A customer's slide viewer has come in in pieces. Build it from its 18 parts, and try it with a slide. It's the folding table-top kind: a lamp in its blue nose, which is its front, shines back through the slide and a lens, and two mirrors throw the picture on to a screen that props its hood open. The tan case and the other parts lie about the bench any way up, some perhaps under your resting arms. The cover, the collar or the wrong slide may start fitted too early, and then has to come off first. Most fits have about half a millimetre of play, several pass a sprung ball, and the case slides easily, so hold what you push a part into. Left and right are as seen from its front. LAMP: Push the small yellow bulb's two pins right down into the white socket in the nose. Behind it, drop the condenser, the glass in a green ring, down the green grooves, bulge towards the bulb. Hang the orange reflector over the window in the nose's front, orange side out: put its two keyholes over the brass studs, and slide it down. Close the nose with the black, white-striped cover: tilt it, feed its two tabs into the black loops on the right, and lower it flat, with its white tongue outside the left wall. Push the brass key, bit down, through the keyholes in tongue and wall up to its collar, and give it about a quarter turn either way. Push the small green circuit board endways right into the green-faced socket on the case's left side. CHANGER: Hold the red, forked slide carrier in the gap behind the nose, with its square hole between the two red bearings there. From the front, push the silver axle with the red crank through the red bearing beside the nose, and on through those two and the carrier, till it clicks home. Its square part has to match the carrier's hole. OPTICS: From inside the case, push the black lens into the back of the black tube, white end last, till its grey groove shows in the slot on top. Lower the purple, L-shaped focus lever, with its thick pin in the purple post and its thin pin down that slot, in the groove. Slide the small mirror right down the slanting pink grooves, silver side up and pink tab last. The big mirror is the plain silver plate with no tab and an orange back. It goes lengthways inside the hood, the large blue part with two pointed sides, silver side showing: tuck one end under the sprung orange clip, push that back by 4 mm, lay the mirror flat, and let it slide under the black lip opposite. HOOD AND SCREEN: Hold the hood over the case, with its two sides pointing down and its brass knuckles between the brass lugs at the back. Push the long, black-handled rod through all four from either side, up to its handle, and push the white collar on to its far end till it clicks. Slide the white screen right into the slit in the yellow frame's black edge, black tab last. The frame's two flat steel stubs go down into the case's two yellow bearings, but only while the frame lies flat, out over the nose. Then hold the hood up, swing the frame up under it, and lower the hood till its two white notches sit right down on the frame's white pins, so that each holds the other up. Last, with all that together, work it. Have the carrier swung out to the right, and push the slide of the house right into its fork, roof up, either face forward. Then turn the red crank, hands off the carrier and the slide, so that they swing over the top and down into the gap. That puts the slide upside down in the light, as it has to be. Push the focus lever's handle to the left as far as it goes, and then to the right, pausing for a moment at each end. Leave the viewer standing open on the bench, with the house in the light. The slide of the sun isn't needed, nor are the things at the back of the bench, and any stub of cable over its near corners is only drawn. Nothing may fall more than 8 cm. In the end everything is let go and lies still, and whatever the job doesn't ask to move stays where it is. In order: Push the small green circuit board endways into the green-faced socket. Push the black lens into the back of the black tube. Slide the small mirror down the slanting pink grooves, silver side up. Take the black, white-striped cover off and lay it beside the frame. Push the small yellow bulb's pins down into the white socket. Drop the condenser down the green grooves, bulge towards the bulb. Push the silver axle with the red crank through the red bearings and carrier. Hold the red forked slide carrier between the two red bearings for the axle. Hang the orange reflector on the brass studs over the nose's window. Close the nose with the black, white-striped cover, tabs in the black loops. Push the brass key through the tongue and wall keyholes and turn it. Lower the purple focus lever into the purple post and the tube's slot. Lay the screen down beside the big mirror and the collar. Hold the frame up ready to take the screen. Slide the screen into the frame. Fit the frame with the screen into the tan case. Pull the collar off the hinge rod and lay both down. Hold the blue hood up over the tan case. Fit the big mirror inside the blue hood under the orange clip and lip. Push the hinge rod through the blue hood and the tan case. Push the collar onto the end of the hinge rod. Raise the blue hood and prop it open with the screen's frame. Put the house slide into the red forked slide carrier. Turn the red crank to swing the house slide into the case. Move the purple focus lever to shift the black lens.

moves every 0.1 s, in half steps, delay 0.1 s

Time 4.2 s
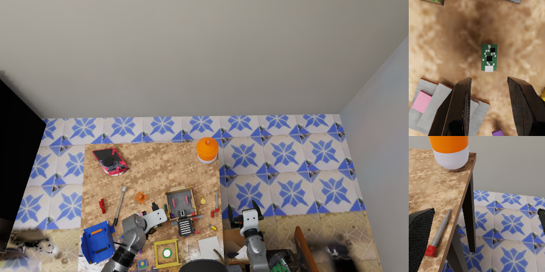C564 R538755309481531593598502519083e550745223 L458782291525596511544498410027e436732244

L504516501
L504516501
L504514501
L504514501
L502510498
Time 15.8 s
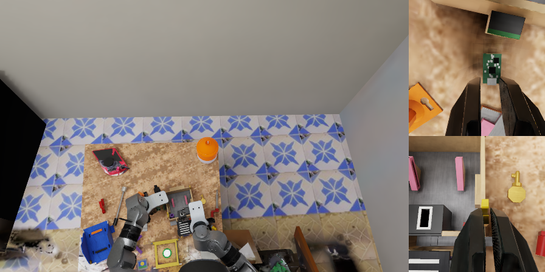C564 R496772307483569570597501523005e539744250 L457783307523597508543497410013e443729259

hold
hold
L506502501
L510502501
L512502500
L510502499500500498490
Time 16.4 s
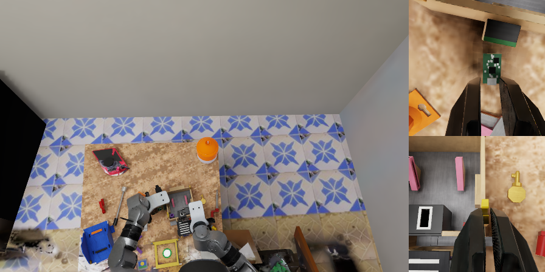C564 R496772307483569570597501522005e539744250 L459784307524597507542496409013e444729260

L510502501
L506502501
hold
hold
hold
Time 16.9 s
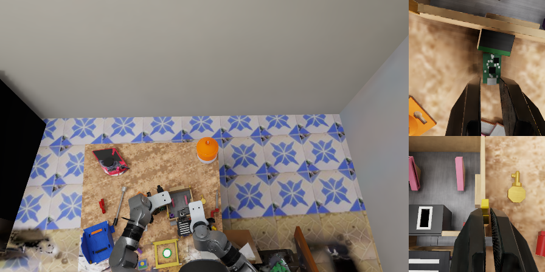C564 R496772307483569570597501522005e539744250 L460784307525597506542495409013e444729260

L495494503498498502490
L493490505
L493492503
L496498499
L494498499
L494498499
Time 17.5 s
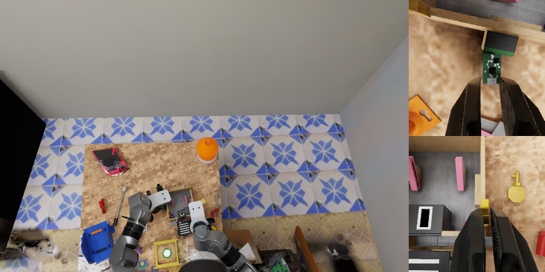C564 R496772307483569570597501522005e539744250 L460783308525597506542495410013e444729261

L496500499
L496500499
L496498501
L496498499
L496500499
L496500499
L496500499
L496500499
L496500499
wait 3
L502500500
L504498499
L506498499
L510498499
L507500497
L507500495
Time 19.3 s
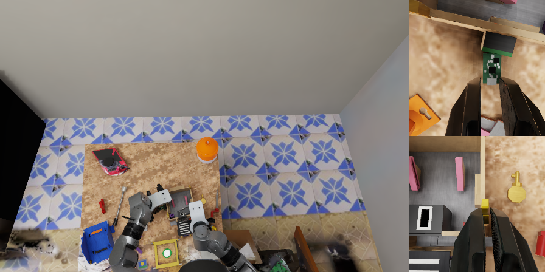C564 R496772307483569570597501522005e539744250 L460782308525597506543495410013e444729261

L508502497500504500490
L506500499502508500490
L504500501500514500490
L506500501500518500490
L506502501498520498490
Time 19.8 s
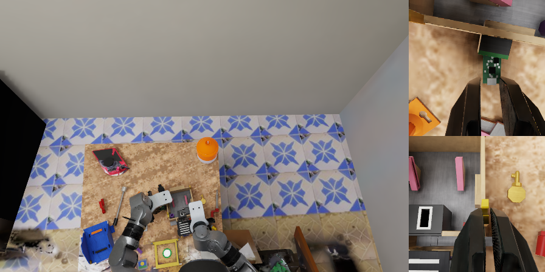C564 R496772307483569570597501522005e539744250 L461782308525597506539496408013e444728260

L506500501498520498490e497486510
L504500501498518500490e498484512
L504502501498516500490
L506502503498512498490
L508502503498510498490
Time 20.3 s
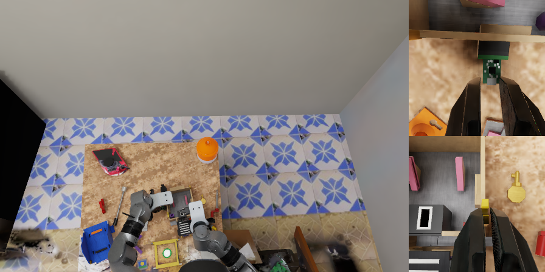C564 R496772307483569570597501522005e539744250 L461782308524597503526496404013e444726262

L508500501
L506500499
L506500501
L506500501
L506500501
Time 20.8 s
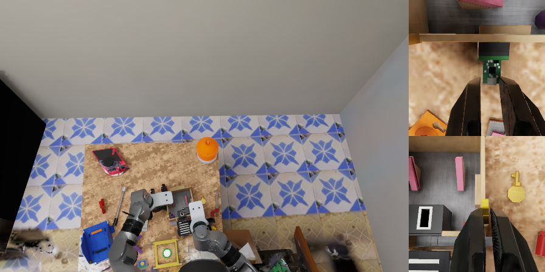C564 R496772307483569570597501522005e539744250 L461782309525597501524495403013e444726263

L506500501
L506500501
L506500501
L504500501
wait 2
L504500501503496492490
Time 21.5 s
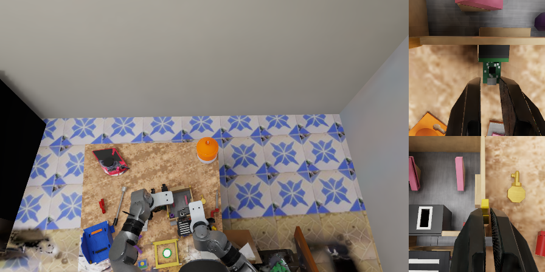C564 R496772307483569570597501522005e539744250 L462782309525597501523495403013e444726263

L504502501506494487490
L506502501507492481490
L506502501507494481490
L510500501504496486490
L514500502503498492490
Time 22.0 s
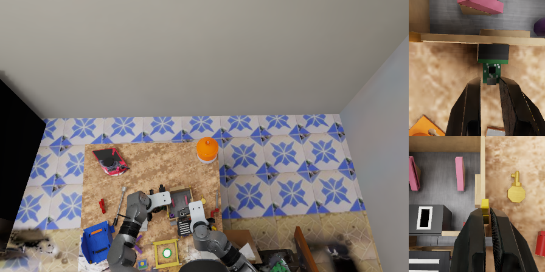C564 R496772307483569570597501522005e539744250 L462783309533594505527496404013e443727261

L514500502
L518500503
L522500503
L520500501
L518500501
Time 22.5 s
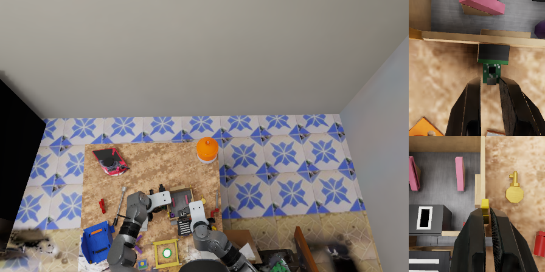C564 R496772307484569571598500522005e539744250 L463783309534594506529496404013e443727261

L516500500
R496500499 L516500500
L516500498
L516500498
L516500500
L516500500
L516500498
L510500499501504496490
L506500501501506496490
L506500503503506496490
L506500503
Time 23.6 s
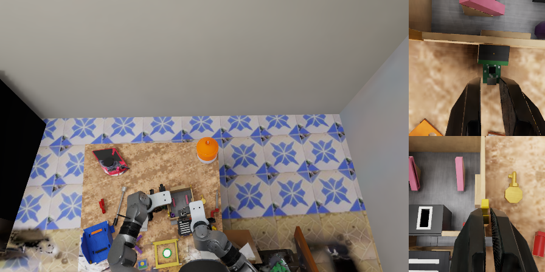C564 R497772307484569571598500521005e539744250 L463783309534594506528496404013e443727261

L508498503
L512500504
L518500505
L518500505
L521498505
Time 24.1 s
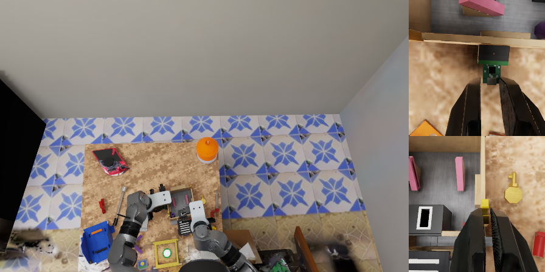C564 R497772307484569571598500521005e539744250 L463783309535594506528496404013e444727262

L525498506
L525498506
L521498505
L519498505503504496490
L519498505503506496490
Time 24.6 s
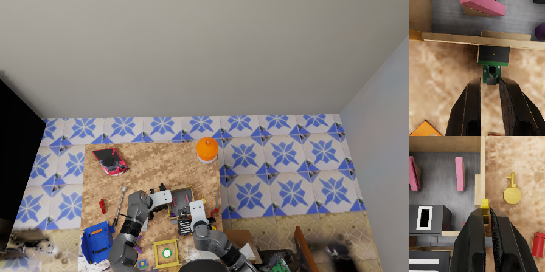C564 R497772308485569571598500521005e539744250 L463783310534594506529496404012e444727262

L519498505503506496490
L519498505505506497490
L520498503505504497490
L519498505505504497490
L520498503503506496490
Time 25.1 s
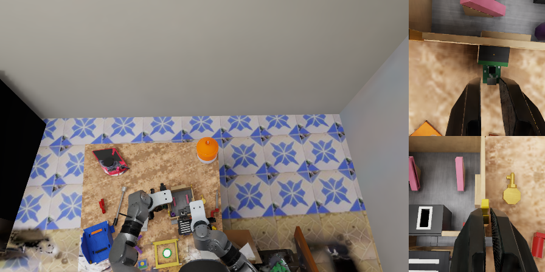C564 R497772308485569571598500521005e539744250 L464783310534594506529496404012e444727262

L520498503503506496490
L518498503503506496490
L518498503503506496490
L520498503503504496490
L520498503503504496490
L520498503503504496490
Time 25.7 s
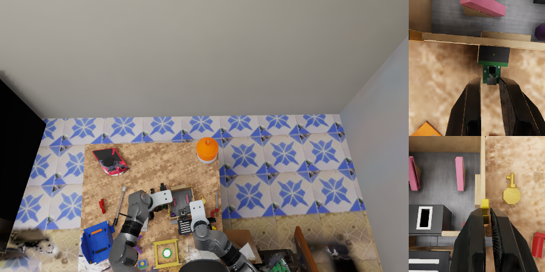C564 R497772308485569571598500521005e539744250 L464783310534594506529496404012e444727262

L522498503503506496490
L522498503503506496490
L524498503503506496490
L524498503503506496490
L524498503503506496490
L524498503503506496490
L526498504505506495490
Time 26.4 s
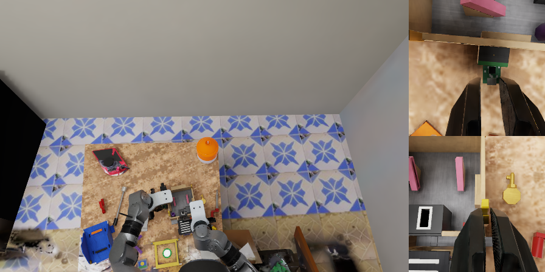C564 R497772308485569571598500521005e539744250 L464783310533594506529496405012e444727262

L526498504505506495490
L525498506505506495490
L526498504503506494490
L526498504503506494490
L526498504503506494490
L526498504503506494490
L526498504503506494490
L528498504503506494490
L528498504505506495490
L500500500500500500490
hold
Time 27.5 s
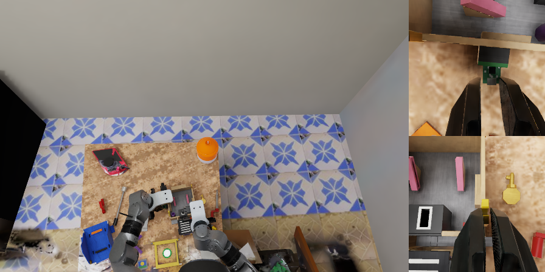C564 R497772308485569571598500521005e539744250 L464783310533594506530496405012e445727262

L506500499
L506500499
L508500501
L508500501
L506500501
L508500501
L508500501
L508500499
L508500499
L508500501
L508500501
L508502499
L508500501
L504500501503506494490
L498498500505510493490
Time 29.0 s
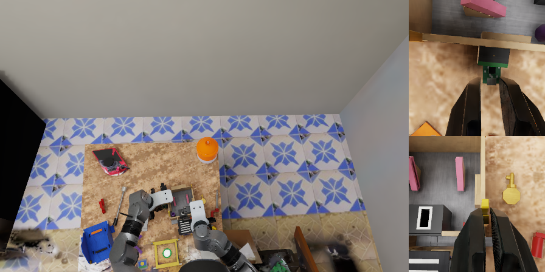C564 R497772308485569571598500521005e539744250 L464783310533594506529496405012e445727262

L500498500503508492490
L500498500503504494490
hold
hold
hold
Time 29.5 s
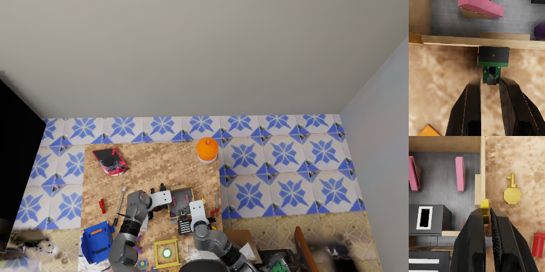C564 R497772308485569571598500521005e539744250 L464783310536593506526496403012e444727262

hold
hold
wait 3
L500498500
L498496500498498498490
hold
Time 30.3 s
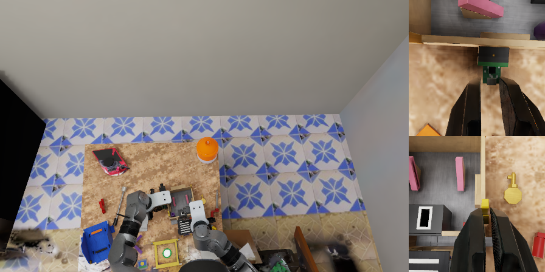C564 R497772307485569571598500521005e539744250 L463783310537593506526496403012e444727262

hold
hold
L499498504
L499498504
hold
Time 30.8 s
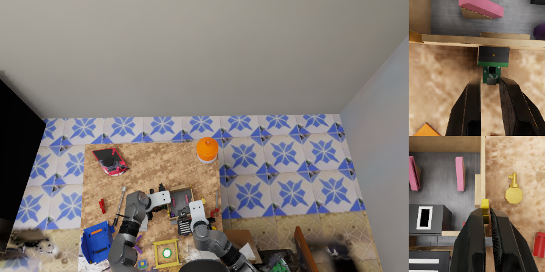C564 R496772307484569571598500522005e539744250 L463783310537593506526495404012e444727262

hold
hold
hold
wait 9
L500498500501502508490
L498498500500504514490
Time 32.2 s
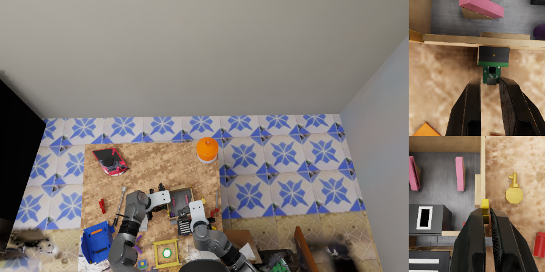C564 R496772307484569571598500521005e539744250 L463783310537593505527495404012e444727262

L496498499499504518490
L496498499497504518490
L496498499498502514490
L498500500499502508490
hold
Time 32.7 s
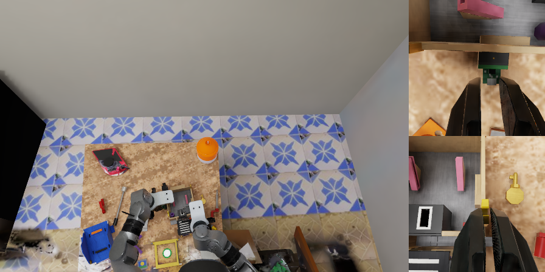C564 R496772307484569571598501522005e539744250 L463782310528596504525496403012e445726263

hold
L496500499
L496500499
L496500499
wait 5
L494500499503496492490
L492500497504494484490
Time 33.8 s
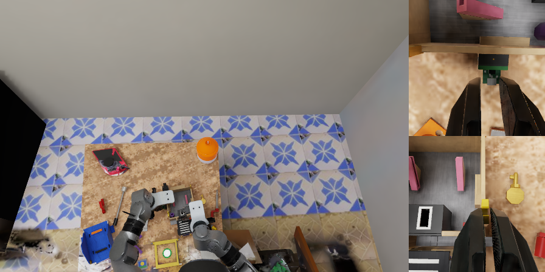C564 R496772307484569571598501522005e539744250 L463782310528596504524497403012e445726263

L494498499504494486490
L494498501503494492490
L496500501501494496490
L494500499
L494500499
